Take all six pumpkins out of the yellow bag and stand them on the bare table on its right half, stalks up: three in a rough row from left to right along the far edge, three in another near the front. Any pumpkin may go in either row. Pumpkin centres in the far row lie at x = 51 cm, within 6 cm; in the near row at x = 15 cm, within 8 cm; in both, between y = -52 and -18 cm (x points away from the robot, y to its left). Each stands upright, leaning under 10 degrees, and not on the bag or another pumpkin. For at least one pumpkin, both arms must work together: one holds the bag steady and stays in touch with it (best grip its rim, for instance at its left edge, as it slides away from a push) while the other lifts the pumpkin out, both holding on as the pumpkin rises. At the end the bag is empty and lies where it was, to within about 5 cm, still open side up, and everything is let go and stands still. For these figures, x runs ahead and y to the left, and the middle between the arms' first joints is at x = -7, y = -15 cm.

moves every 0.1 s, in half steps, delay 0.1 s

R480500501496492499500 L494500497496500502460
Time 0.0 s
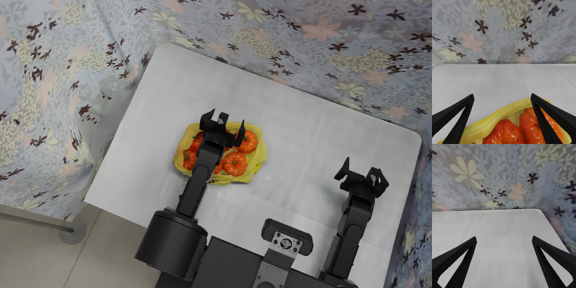C573 R618793322533536587593503463099e583791206 L512795363534537586593500463099e456791256

R463502501490486499495 L488498492494502503460
R415500506479468497495 L473492488489502506460
R384494507470454494500 L454486485482502511463
R366488507466448493500 L434480480478504512479
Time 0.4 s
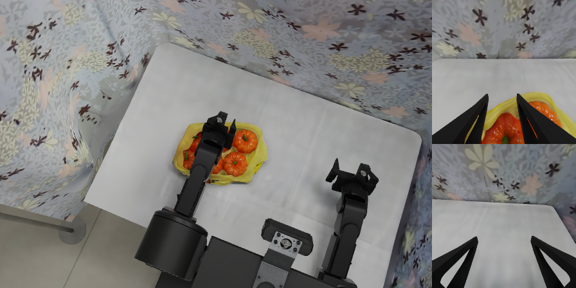C573 R602796322516550585598499482094e585791208 L508796362534548581593499462035e453789257

R363488510461446492500 L425482475474504517493
R358478518464444491500 L414484472471504520500
R359480517464444491500 L417484469470506518500
R355488513461446492500 L415488471470506521500
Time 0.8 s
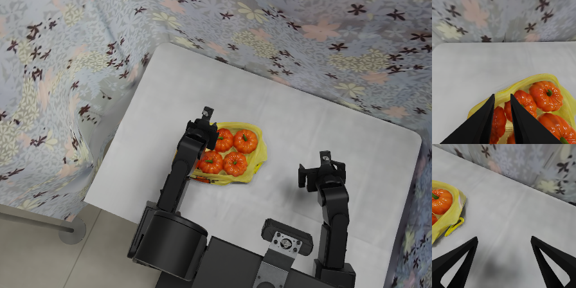C573 R574796323490575565597494522094e588791220 L493795356530570565591499459027e441785259

R346490519463444493500 L420492472470506518500
R344496522470452497500 L427496476474504517500
R351504517476460497500e487480605 L434500477477504516500
R357508510492476503500e482486570 L445504477478504515500e430452520
